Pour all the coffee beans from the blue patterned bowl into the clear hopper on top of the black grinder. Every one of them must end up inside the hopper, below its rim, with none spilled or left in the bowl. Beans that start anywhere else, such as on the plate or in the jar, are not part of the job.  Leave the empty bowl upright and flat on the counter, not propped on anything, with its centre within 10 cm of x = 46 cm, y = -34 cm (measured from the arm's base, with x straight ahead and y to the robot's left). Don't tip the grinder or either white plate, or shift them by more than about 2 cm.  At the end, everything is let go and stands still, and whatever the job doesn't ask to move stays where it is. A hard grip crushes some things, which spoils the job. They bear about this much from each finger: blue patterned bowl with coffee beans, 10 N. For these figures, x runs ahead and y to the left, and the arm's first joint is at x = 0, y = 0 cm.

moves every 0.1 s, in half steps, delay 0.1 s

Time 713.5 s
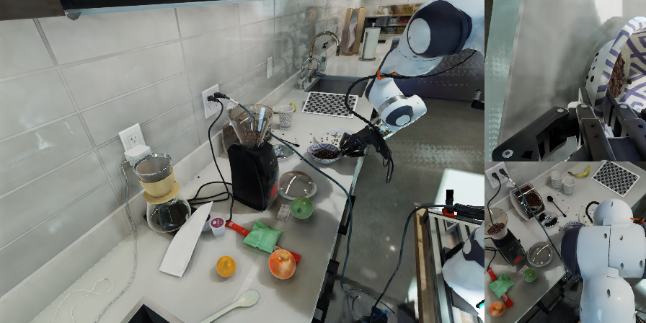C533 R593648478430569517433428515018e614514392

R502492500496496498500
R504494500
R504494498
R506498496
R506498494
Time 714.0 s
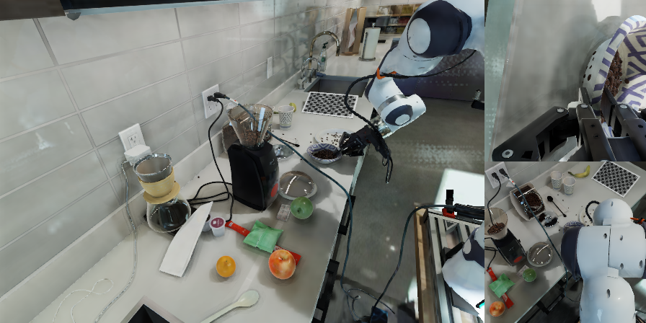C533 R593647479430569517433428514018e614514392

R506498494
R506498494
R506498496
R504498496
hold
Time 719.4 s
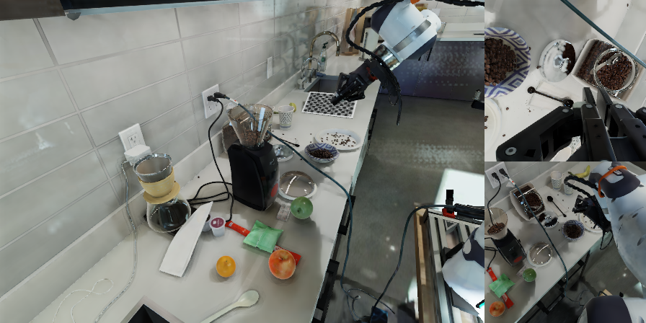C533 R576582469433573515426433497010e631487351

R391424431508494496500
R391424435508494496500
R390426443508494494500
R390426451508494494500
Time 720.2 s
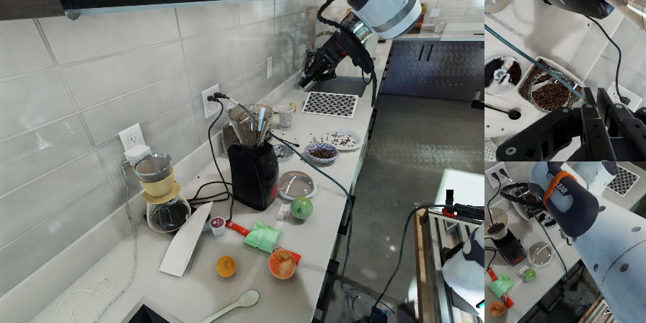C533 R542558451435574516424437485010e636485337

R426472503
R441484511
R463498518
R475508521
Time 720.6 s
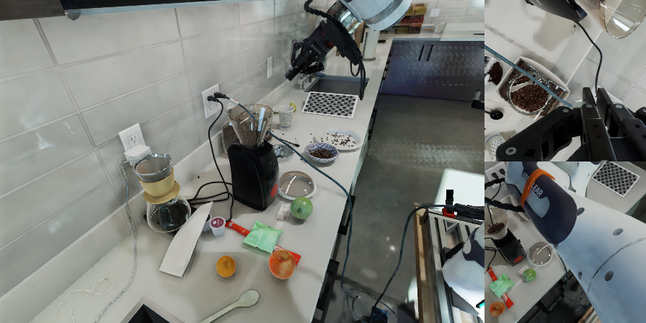C533 R532551447435574516424437483010e635485337

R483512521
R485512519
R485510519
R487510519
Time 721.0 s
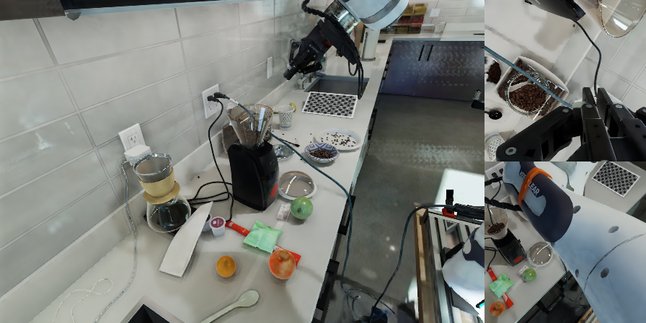C533 R531551448435574516424437483010e634485338

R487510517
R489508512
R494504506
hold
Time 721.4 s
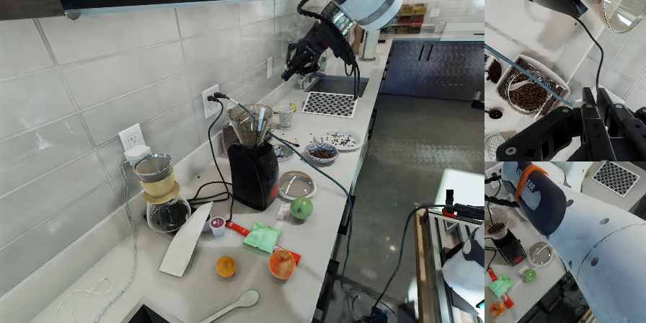C533 R529553450436575516423438483010e632485340

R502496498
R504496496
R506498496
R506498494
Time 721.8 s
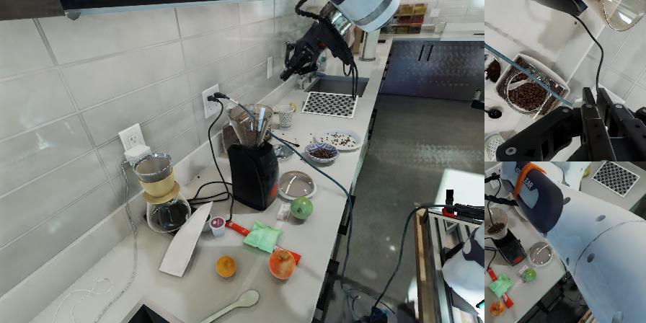C533 R529553451436575517423438483010e631485340

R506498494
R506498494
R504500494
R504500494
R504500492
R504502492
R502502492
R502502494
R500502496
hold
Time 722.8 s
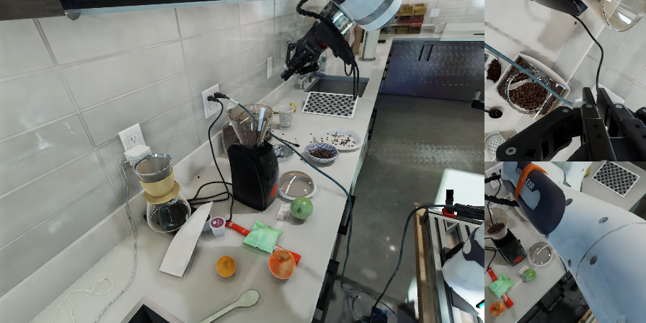C533 R529552450436575516423438483010e632485340

hold
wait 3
R512508505500502500531
R524518509500504500531
R551540516498508502529
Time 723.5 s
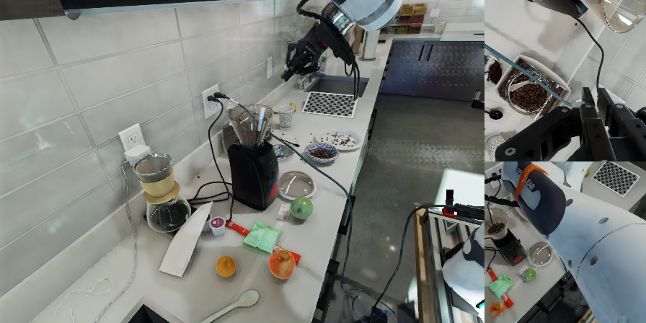C533 R530553450436575516423438484016e632485340

R575558523498512504521
R597576530496516508512
R608588537498520510500
R610596539498522510500
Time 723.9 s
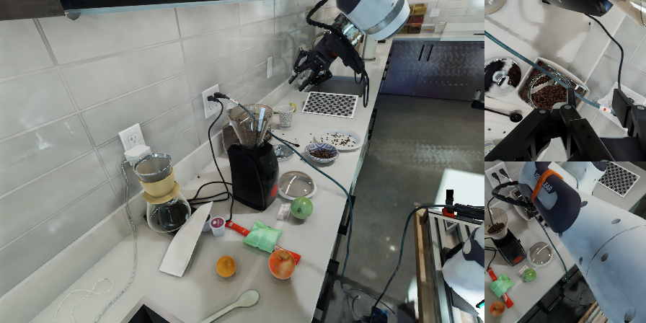C533 R543564454437576517423437492041e633485340

R610600539498522510500
R606604539498522510500
R604608543498524508500
R602616547498524506500
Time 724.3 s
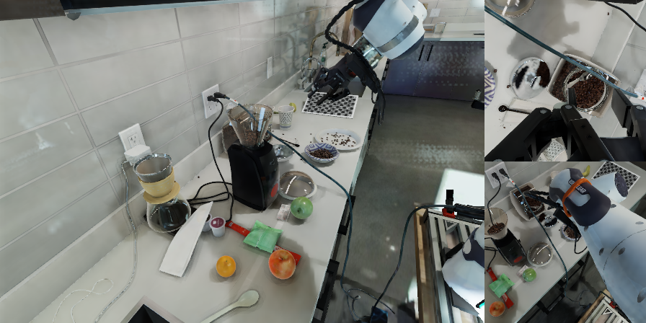C533 R560579457434573520426433503041e634485342

R600622549498526506500
R598628550498526504500
R598632552498526502500
R596638550498524502500
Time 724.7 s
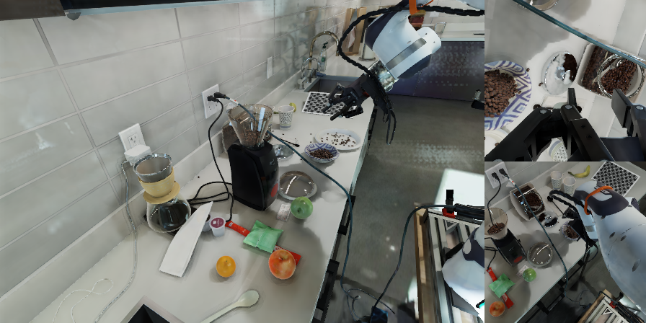C533 R575596461434571525430430514041e631486348

R592640550496524502500
R588642548496522502500
R588644550494522502500
R580638552496520502500
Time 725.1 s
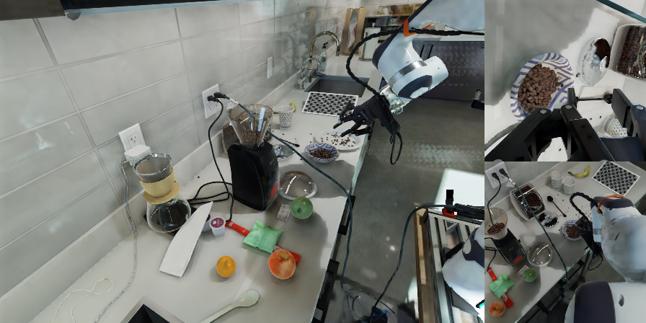C533 R588615464435570529435429526041e625490360

R574632553498520502500
R558608551500516500500
R546586544500512498500
R528554539502506496500
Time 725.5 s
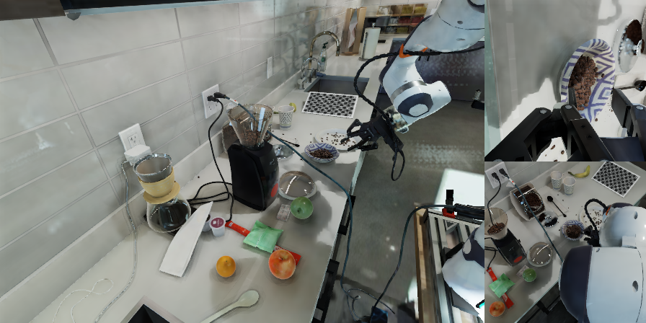C533 R596630467435569532439428533041e620495371

R516528535504504496500
R509512530506502496500
R507506526506502496500
R507506522506502496500
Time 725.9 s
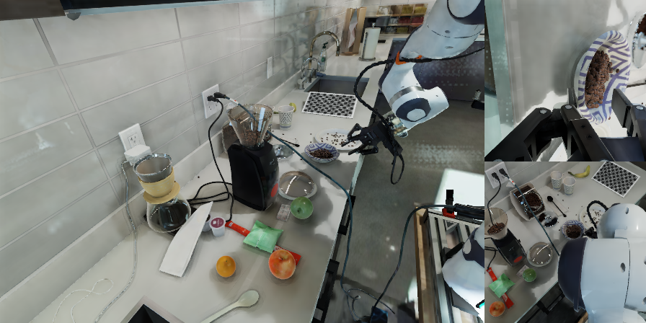C533 R598634468436570532439429534041e618499375

R509506520506502496500
R509508516
R509510512
R508508508
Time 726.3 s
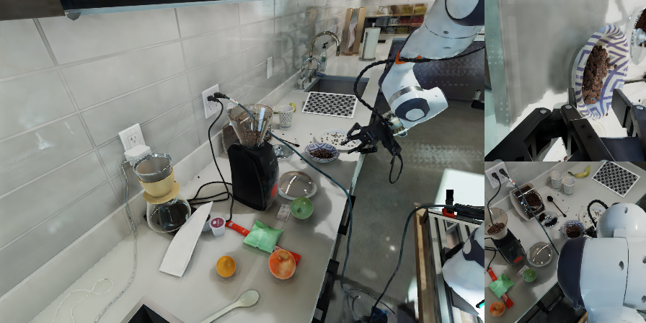C533 R598634470436569534439428533041e617499376

R504504504
hold
hold
hold
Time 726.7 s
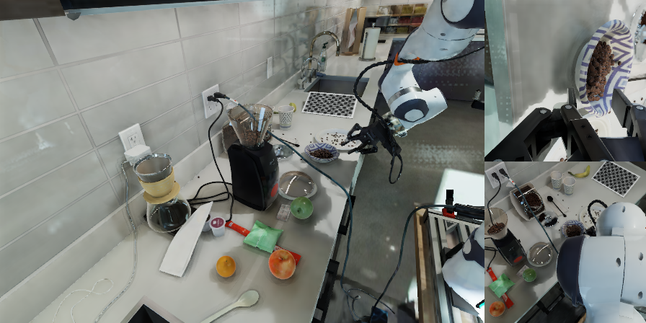C533 R599635471437570534438428533041e617500377

hold
hold
hold
hold
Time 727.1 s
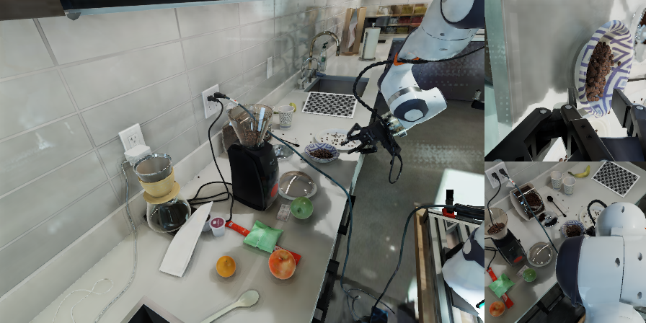C533 R599635471437570534438429533041e616500377

hold
hold
R496504498498502502489
R494512500498502502489
